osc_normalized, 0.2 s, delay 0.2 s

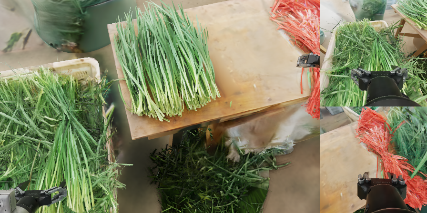R 716 -306 47, 42 -7 -90, -16 -99 0, 69. L 287 446 -20, 61 8 -79, 14 -99 0, 103. Camera 171 106 820, 42 5 -91, 12 -99 0

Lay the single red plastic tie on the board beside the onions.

[0.005, 0.008, -0.017, -0.001, -0.004, 0.000, 0.46, 0.000, 0.000, 0.000, 0.000, 0.000, 0.000, -1.00]
